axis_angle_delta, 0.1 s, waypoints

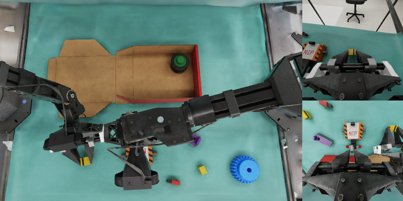R -108 29 109, 0 -2 -100, -4 100 -2, 12. L -180 194 32, -82 -15 -56, -19 98 1, 26. Camera -140 10 680, 21 -2 -98, -1 -100 2

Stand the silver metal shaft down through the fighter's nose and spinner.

right position: 0.4 1.2 -1.0; rotation: 0.93 0.36 0.05 1.6; gripper: 0.0
left position: -0.2 -0.9 -1.5; rotation: -0.75 0.58 0.31 1.7; gripper: 1.4
